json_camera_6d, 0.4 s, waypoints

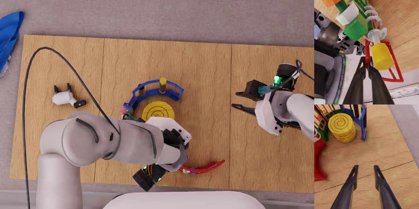R 165 -11 906, -70 -14 70, 35 -92 17, 22. L 38 119 926, 21 32 92, 69 -72 9, 6. Camera 1058, 0 -18 -98
{"right": {"position": [0.165, -0.011, 0.906], "rotation": [-0.620, -0.362, -0.696, 0.347, -0.922, 0.170], "gripper": 0.022}, "left": {"position": [0.038, 0.119, 0.926], "rotation": [-0.694, -0.615, 0.375, 0.688, -0.719, 0.093], "gripper": 0.006}}

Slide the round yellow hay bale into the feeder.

{"right": {"position": [0.165, -0.010, 0.906], "rotation": [-0.620, -0.362, -0.696, 0.347, -0.922, 0.170], "gripper": 0.022}, "left": {"position": [0.044, 0.112, 0.926], "rotation": [-0.841, -0.417, 0.343, 0.481, -0.868, 0.125], "gripper": 0.000}}
